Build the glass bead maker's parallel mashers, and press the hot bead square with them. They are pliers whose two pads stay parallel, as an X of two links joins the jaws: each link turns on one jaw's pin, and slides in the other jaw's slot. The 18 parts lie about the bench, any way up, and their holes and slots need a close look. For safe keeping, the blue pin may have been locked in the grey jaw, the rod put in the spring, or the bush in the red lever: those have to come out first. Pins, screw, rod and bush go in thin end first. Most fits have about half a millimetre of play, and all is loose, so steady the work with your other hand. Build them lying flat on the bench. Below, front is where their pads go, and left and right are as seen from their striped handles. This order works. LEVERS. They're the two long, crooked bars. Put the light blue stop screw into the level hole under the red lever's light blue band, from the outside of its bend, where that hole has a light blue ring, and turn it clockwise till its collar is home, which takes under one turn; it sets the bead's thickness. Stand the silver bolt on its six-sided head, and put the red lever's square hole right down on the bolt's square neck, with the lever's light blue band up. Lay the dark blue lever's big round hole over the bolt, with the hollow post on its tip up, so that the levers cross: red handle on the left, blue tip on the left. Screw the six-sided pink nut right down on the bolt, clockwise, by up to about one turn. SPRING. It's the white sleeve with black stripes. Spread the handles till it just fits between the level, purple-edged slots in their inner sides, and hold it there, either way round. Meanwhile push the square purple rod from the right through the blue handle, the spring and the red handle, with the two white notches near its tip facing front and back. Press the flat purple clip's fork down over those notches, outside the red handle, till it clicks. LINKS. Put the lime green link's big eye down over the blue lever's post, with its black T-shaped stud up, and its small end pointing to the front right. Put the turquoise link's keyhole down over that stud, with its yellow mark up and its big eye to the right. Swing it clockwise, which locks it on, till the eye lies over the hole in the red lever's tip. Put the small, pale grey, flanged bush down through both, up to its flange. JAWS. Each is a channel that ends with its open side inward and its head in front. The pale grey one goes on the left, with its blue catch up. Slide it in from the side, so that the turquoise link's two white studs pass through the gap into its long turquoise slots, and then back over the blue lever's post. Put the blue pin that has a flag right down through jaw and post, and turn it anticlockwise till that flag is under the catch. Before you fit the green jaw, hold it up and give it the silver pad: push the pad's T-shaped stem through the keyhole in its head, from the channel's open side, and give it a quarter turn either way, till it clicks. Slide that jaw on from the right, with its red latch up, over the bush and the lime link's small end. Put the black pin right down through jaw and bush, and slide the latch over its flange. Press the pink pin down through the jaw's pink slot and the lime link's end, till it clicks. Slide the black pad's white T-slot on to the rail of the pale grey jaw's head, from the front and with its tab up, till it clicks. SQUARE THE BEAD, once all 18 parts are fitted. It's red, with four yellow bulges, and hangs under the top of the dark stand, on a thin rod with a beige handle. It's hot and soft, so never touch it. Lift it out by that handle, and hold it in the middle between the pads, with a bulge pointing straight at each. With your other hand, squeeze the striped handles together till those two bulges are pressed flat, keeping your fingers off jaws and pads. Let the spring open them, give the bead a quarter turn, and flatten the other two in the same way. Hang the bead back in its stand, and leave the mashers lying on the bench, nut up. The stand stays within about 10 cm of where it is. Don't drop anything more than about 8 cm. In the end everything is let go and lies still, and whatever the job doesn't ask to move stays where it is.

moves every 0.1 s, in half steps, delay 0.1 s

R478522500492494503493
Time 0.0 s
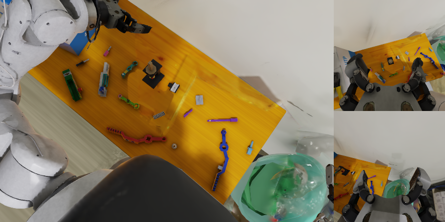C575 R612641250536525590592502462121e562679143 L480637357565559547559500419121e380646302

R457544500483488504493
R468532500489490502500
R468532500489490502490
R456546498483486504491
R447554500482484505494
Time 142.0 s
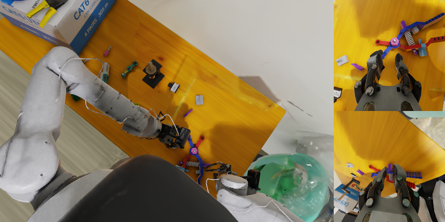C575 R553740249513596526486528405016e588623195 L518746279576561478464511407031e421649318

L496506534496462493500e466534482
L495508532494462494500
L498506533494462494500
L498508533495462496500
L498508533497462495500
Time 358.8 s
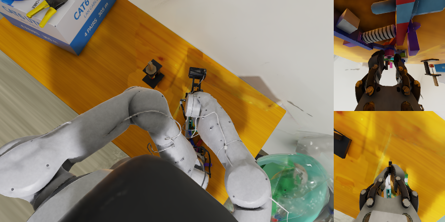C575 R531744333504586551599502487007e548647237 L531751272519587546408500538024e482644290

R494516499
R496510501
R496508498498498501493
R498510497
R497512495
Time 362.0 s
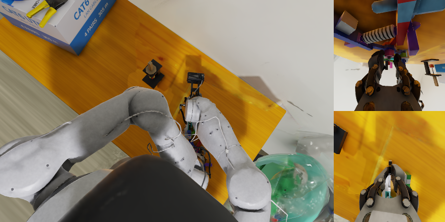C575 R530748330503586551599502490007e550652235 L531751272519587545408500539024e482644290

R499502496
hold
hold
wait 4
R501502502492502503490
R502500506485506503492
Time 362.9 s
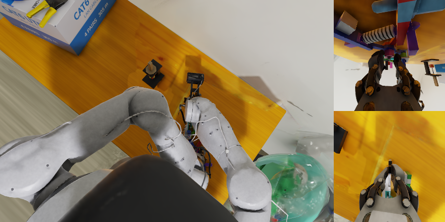C575 R529748330502587550599503490007e549652235 L531751272519587545408500539024e482644290

R500500507488506503493
R497498507
R501498504
R499496506
R499496506
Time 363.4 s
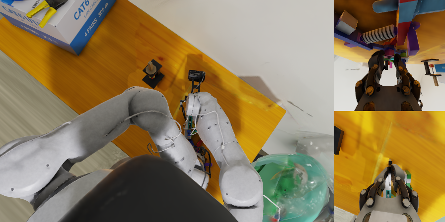C575 R530749330502590543599504487007e545652237 L531751272519587545408500538024e482644290

R498498504
R498498504
R498498504 L499500496
R499498503 L499500496
hold
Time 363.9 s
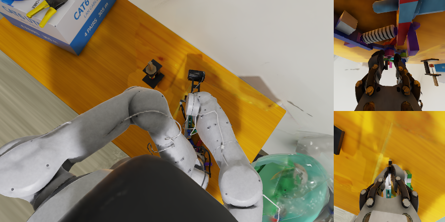C575 R530749330502590544599504487007e545652237 L531751272519587546408500538024e482644290

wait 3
R502498499500500500504
R502496496
R502498496
hold
R500502500
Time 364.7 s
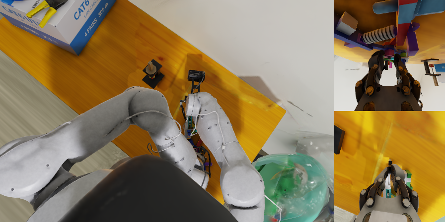C575 R530748330502590544599504488007e546652237 L531751272519587546408500538024e482644290

R502502499
R499502498
R498504497
R501504497
R501504497
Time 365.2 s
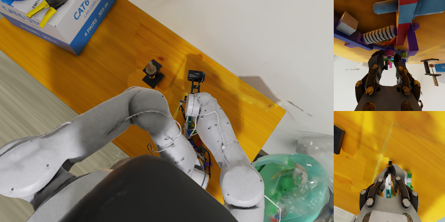C575 R529749330502590544599504487007e546652237 L531751272519587546408500538024e482644290

R502502496
R501502494
R502500492
R502500492
R501500494e507510493
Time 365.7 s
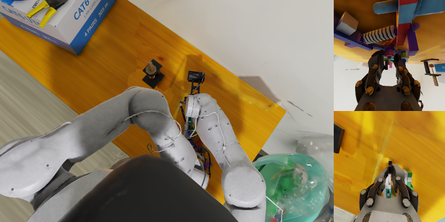C575 R529749329502590544599504488007e547652236 L531751272519587546408500538024e482644290

Re504510495
R498502497
hold
hold
hold
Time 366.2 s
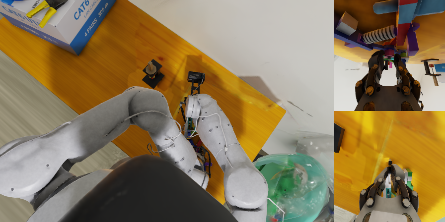C575 R529749329502590544599504487007e548653236 L531751272519587546408500538024e482644290

hold
R500500493499500498490
R499500484
R497500481
R498500482
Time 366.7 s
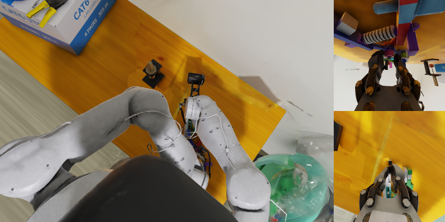C575 R529749326503590543599503487007e549653235 L531751272519587546408500538024e482644290

R495500482
R495500482
R497500488
R498500489501498502493
R497500488
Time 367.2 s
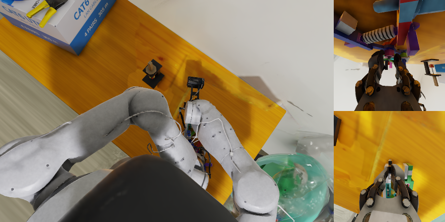C575 R529749323502590544599503488007e554652233 L531751272519587545408500538024e482644290

R497500488
R497500488
R498500487
R498500487
R497500492
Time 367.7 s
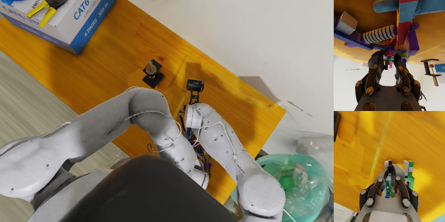C575 R528749320502590544599504488007e556652232 L531751272519587545408500538024e482644290

hold
hold
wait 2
R498500494
R499500491
R498500494
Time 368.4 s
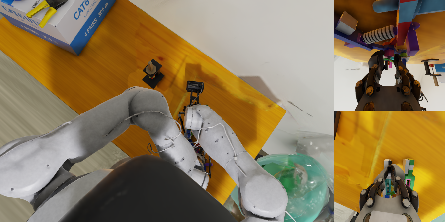C575 R528749319502590544599504488007e557651231 L531751272519587545408500538024e482644290

R499502496
R499502496
R499504496
R499504496
R499504496
R499504496
R499504496
R501502497
R501502497
R501502497
R501502497
R501502497
R501502497500500500514 L501500502500500500514
R501502497500500500509 L501500502500500500505
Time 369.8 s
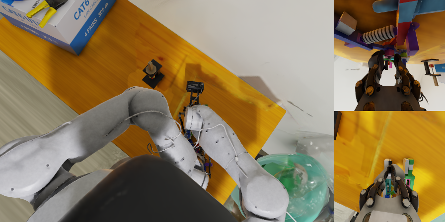C575 R528749318502589545599504488008e558651231 L531751272519587546408500538026e482644290

R500502500500500500506
R502496506 L500500493
R499496506 L500500493
R498496504 L501500494
R498496504 L501500494
R499488498500500500507 L499498496500500500512
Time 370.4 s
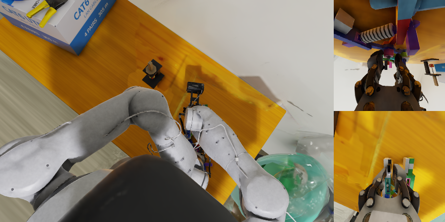C575 R528749318502590544599504488016e559651230 L531751272519587546408500538029e482644291

R498480494500500500507 L499496496500500500512
R513456477493500504512 L493472493498500501508
R528436462487500509508 L486450493
R549420458482500512518 L478430529494504502500
R557414452475500517515 L470424559491506504500
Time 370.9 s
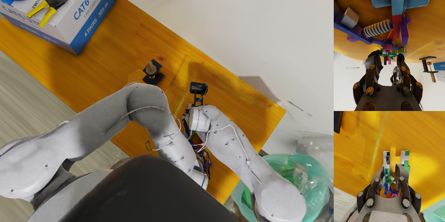C575 R530740311497593537599508489031e565644227 L528745271518588544408499539041e481639294

R563416446475500517524 L465416581493504504500
R562420442477500516517e548456453 L465418577492506506500e444392557
R551444439481500511526e542474455 L471432568492504503500e451398538
R540462444486500507519 L474442566497504502500
R532470440486498507511 L471452558495504503500
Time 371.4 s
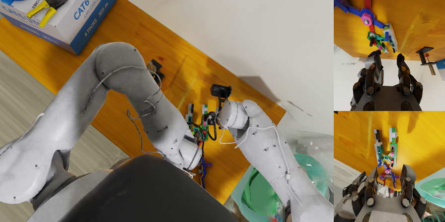C575 R543722296484597516597518487068e577632218 L520727287516592535410499544041e468617308

R523480463491500504500 L481470539e478442503
R523490458492500503517 L479472541497500502500e482436495
R522494439489498502517 L474464554496504505500
R530492429488498501511 L470460566496504505500
R519494456494498502500 L480474542e477452494
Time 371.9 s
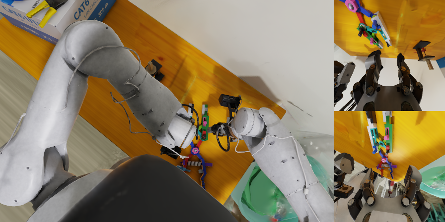C575 R549718282480598506597521486090e582629209 L514718298515595529412499547041e458603311

R516500456494500499515e517506464 L480478542497500502500e483446485
R518506437493500497514e520508455 L472472555496504505500
R516508427493498500509 L466468568496502505500
R512506453 L480480545
R510512454496500498508 L480482545497500502500e482464488
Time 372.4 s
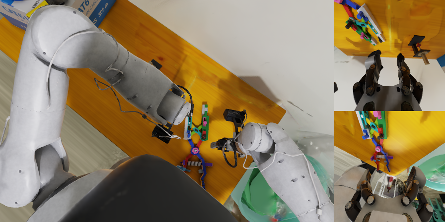C575 R553719268481598501597519487105e587628199 L508712310512596524414498550041e449592311

R510518440497498495507 L472482555493504504500e477460484
R513524426496498493505 L466474576496504505500
R508514454 L477484549
R506518455498500494507 L477488549497500502500
R507528445501498490506e510516454 L470490556493502504500
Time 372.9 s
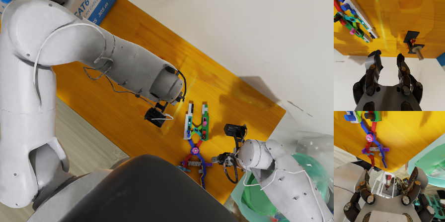C575 R555723256485599498598515488113e590628191 L502708321510598518416498554041e443586309

R504534430501498490500e509522446 L465488574493500504500
R498522453 L477492549
R499524455499498496500 L476498550497500502500
R502532446502498492500 L470502556493504504500
R499540431501498490500 L461504572493502504500
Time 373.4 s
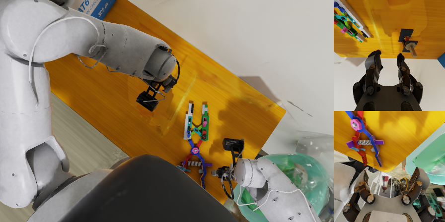C575 R556729243493600500599507490117e591631182 L495707333507599512418499557041e439586310

R498526453 L475504546
R496520462501500497500 L475512546495500503500
R504520466501500494500 L473516549492504506500
R499522460499500496500 L469516557494502506500
R499518469499500496500 L475514546
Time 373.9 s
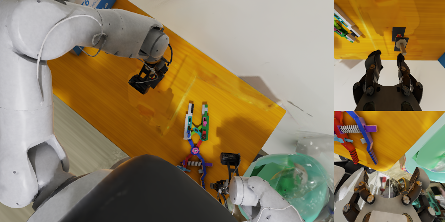C575 R556736233499600501600501491117e592633175 L488709346503600505420500560041e438589312

R498512479 L485508527
R499506491e499510488 L487508521497500502500
R502502496e499508488 L487508521
L485508524498500501500
L488506518
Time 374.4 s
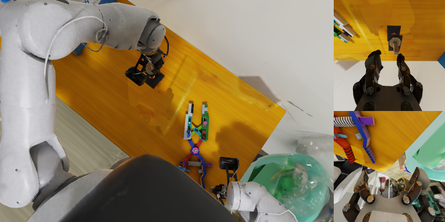C575 R556738229500600500600500491117e592634173 L485711352502600503421500561041e439593314

L490506517499500503500
L490506514
L492504513
L492504513498500501500
L492504513
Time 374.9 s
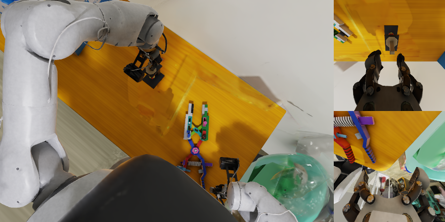C575 R556738229500600500600500491117e592634173 L483712355501600502421500561041e439595315

L492504510
L496502505
L497502502
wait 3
L497502502
L497502502
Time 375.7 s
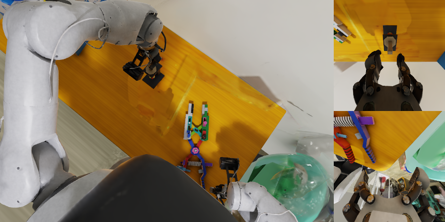C575 R556738229500600500600500491117e592634173 L483713357501600501421500561041e439596315

L497500502498456501500
L498500501498412501500
L504500499500400500500
L504500499501402497500
L504500499501402497500
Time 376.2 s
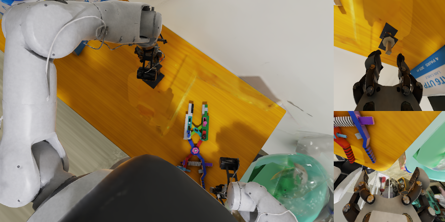C575 R556738229500600500600500491117e592634173 L481713358499600501400499503041e437598317

L504500495497402499500
L506500494497402499500
L502498499500400500500
L497500499501434502500e523484492
L494500502499466503500e525482491
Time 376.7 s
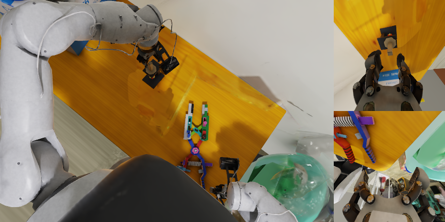C575 R556738229500600500600500491117e592634173 L482714357501600500429500429041e433601318

L495498503501494502500
hold
hold
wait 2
L502516499501498502492
L502536499499496503492
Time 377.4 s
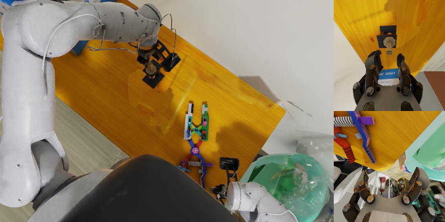C575 R556738229500600500600500491117e592634173 L481714357500600500436500423040e436599317

L498546497498496501491
L499540498500496500495
L502524496
L503520498
L503520501
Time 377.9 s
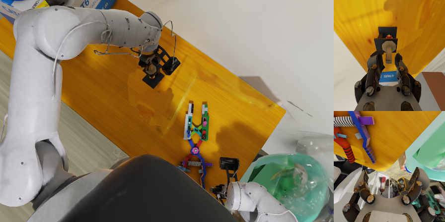C575 R556738229500600500600500491117e592634173 L481722357499600500439500421030e439604318

L502522499
L502512499e518504498
L503510498500502500495e519500497
L499510503500502500495
L499514503
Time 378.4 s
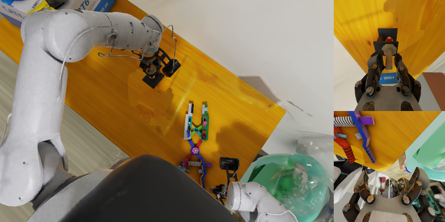C575 R556738229500600500600500491117e592634173 L481726357499600500438500421027e441606318

L498516501
L500514500
L502508499500500500481
L502502499500500500481
L502500499500500500491
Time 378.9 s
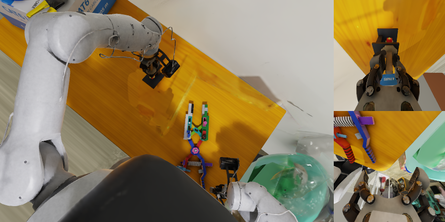C575 R556738229500600500600500491117e592634173 L481728357499600500438499421016e442608319

L503500498500500500492
L503500498500500500492
hold
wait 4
R476510504 L498480501
R454520507 L498458501
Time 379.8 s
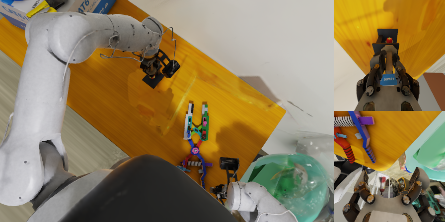C575 R556738229501600501600499490117e592635174 L481728357499600500438499421016e442607319

R433526508 L499446506
R431528508 L496446505
R438526508 L496456505
R438526508 L496456505
R435528510e482550538 L495452503
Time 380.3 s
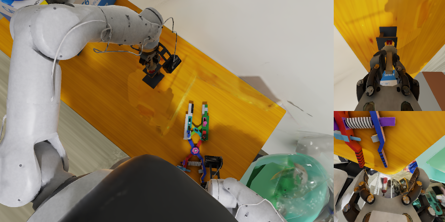C575 R542744231501600501600499490117e590642184 L482716357499600500438499422016e439599317

R440524507e482548531 L498456504
R443524505 L506452498500496500490
R445524508 L511446491
R463514506 L533462478503490501490
R484506501 L549488465503482501490e549478477
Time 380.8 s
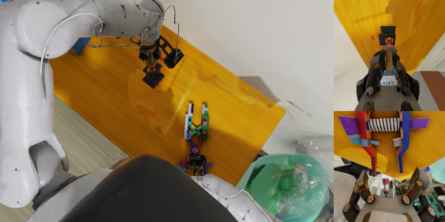C575 R528750233500600500600500491117e586652192 L484705355499600500441499419016e438592314

R498502501 L553500457499484503490
L529500478499492503490
L533504481501490502490
L545508467503482501490
L556510458501484502490
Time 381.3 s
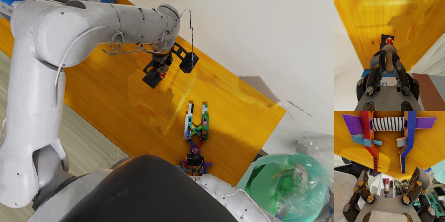C575 R527750233500600500600500491117e585653193 L496704347499600500453499412016e449590310

L534506472500492500490e516508499
L537510475500490500490e513514501
L547514466500484500490
L559518455500484500490
L535512474500490500490
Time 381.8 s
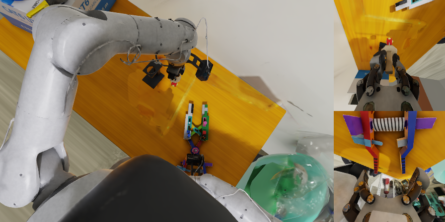C575 R527750233500600500600500491117e585653193 L507707338499600500466499406016e457592307

L534514475500492500490
L547518469500484500490
L558524457500484500490e531532496
L535516474500492500490e516524502
L536518471497490499490
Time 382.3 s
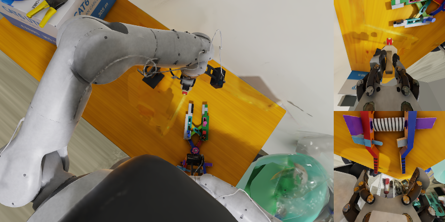C575 R527750233500600500600500491117e585653193 L518711329498600500477500403016e464597305

L542522472500486500490
L545526467500488500490
L535520474500490500490
L520512487
L515510490500496500490
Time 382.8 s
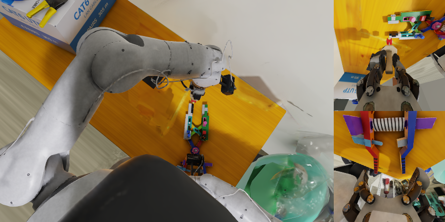C575 R527750233500600500600500491117e585653193 L527716322498600499487499401016e471603303

L518510491500494500490
L518510488
L515508490500496500490e502516503
L512508492e501514504
L510506493499496498490
